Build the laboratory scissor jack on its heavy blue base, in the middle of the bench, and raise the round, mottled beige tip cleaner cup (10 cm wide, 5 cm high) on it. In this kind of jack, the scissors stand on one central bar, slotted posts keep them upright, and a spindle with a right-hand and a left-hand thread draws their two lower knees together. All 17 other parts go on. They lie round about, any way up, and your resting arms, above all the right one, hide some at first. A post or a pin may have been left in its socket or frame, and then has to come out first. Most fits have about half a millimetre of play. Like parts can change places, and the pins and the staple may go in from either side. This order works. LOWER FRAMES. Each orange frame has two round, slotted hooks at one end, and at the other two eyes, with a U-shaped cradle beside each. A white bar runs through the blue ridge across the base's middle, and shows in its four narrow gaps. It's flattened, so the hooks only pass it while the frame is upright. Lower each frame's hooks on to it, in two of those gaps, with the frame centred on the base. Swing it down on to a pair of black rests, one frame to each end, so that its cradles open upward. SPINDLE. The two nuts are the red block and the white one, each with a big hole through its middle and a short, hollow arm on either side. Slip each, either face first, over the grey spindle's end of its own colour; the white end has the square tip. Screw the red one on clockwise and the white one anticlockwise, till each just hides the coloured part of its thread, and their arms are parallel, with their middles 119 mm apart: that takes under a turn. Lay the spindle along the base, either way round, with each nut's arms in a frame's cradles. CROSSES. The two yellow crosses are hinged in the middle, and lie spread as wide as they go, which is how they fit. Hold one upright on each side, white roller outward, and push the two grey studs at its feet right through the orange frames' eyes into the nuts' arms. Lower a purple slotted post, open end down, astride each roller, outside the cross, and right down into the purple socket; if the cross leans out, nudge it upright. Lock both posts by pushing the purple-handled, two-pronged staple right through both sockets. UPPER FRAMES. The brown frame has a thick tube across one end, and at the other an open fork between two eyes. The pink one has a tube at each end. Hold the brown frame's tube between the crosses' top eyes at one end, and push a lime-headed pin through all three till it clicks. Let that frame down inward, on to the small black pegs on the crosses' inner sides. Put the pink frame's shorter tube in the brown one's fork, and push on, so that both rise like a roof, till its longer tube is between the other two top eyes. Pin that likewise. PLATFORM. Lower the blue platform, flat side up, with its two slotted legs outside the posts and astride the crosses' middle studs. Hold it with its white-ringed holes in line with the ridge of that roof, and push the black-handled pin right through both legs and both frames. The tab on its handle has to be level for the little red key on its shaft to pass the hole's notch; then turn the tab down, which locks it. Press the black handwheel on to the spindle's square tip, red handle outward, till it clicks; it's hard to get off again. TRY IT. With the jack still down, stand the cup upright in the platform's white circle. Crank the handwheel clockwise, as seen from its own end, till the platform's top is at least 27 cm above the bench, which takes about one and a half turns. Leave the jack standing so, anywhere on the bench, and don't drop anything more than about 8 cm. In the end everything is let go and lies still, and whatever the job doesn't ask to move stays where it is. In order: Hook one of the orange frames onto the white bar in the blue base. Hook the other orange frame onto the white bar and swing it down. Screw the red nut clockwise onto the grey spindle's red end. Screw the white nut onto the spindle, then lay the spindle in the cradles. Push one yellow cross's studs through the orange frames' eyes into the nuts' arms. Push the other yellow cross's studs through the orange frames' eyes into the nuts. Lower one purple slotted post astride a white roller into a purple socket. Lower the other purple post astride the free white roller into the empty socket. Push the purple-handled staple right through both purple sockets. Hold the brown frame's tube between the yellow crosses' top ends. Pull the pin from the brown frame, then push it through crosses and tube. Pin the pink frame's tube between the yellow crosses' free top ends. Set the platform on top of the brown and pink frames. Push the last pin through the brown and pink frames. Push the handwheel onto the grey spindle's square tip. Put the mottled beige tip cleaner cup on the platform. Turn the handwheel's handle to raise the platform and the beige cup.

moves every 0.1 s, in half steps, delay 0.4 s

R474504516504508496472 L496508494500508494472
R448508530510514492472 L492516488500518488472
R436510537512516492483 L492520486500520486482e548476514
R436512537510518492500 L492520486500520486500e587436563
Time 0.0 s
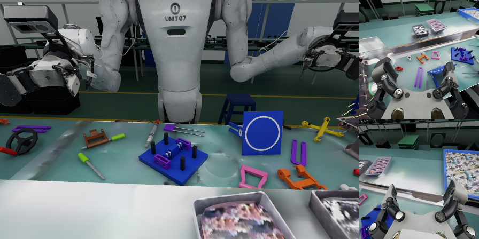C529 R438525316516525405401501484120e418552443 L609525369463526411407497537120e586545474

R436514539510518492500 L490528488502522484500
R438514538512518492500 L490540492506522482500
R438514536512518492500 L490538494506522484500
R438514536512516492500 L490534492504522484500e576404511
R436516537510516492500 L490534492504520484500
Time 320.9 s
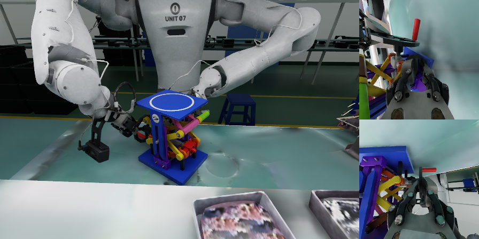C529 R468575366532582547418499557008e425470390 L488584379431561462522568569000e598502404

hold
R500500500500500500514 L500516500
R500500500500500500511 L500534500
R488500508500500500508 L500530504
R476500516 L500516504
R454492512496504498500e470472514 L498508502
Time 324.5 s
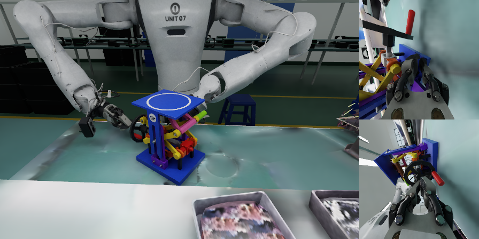C529 R464576378583515446495598519000e377494422 L488590379431561461522569569000e596505404

R500502504 L520528510504500492500
R500502504 L520528510504500494500
L518526510506498494500
L518526510506498492500
L520528510506498492500
L520528510506498492500
R506500498502496510500 L518526510506498492500
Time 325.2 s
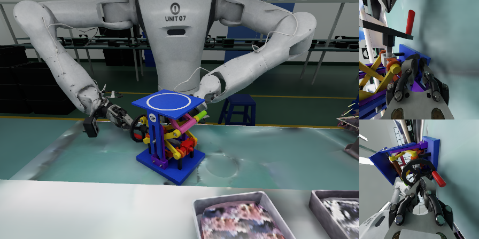C529 R464576378583515446495598519000e379494419 L488590379431561461522569569000e596505404

R512500496504490518500 L518526510504498492500
R510492492502492516500 L520528510504498492500
R510494492502492516500 L520528510506498494500
R512496492504490520500 L518526510506498494500
R512492492502490516500e498472502 L518526510506498492500
R506492494500496506500e496488506 L520528510506498492500
R502494494 L520526510504498492500
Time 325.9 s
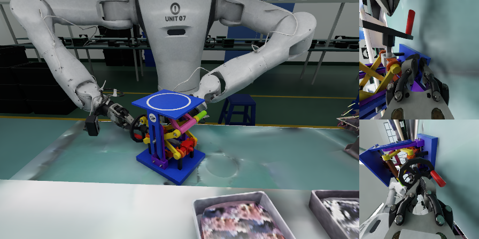C529 R466577378584528452481596522000e378489419 L488590379431561461522569569000e596505404

R500496496 L518526510504498494500
R500498496 L518528510506500494500
R500498496 L518528510506500492500
R500498496 L520526510506498492500
L520526510504498492500
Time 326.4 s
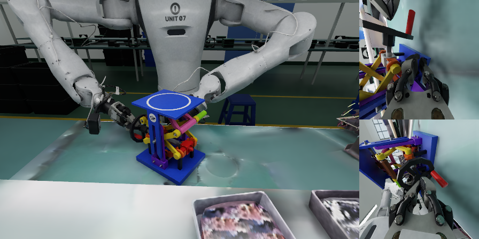C529 R468577378583534457473594523000e378485418 L488590379431561461522569569000e596505404

L520528510504498492500
L518528510506498492500
L518526510506498494500
L518526510506498494500
R504498496 L518528510506498492500
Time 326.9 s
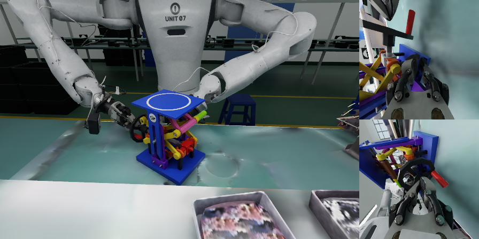C529 R468577377583534456474594523000e378485418 L488590379431561461523569569000e596505404

R508498492 L520528510506498492500
R510496492 L518526510504498494500
R508498496 L518526510504498494500
R506496498 L520528510506498492500
R506492498500498498500 L518528510506498492500
R508492496 L518526510506498492500
R508492496 L520526510506498492500
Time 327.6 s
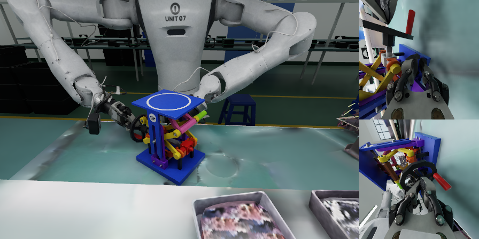C529 R469576376583534456474594523000e379485418 L488590379431561461522569569000e596505404

R510494496498498498500 L520528510506500492500
R512492494 L518528510504500492500
R514496492 L518526510504498494500
R516496492 L520526510506498494500
R514500492 L520528510506498492500
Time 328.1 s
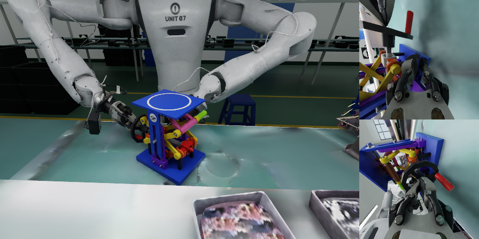C529 R470575375583533456474594523000e379485417 L488590379431561461522569569000e596505404

R514504492 L518528510506498492500
R510502496 L518526510506498492500
R506500500 L520526510506498492500
R504496498 L520528510504498492500
R504496498 L518528510504498492500
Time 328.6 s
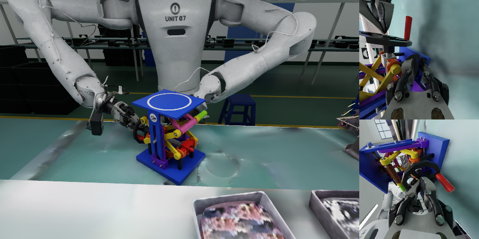C529 R473575373584533456475594522000e381485415 L488590379431561461522569569000e596505404

R504496498 L518526510506498492500
R504496498 L520526510506498494500
R504496498 L520526510506498494500
R504496498 L518528510504500494500
R504496498 L518528510504500492500
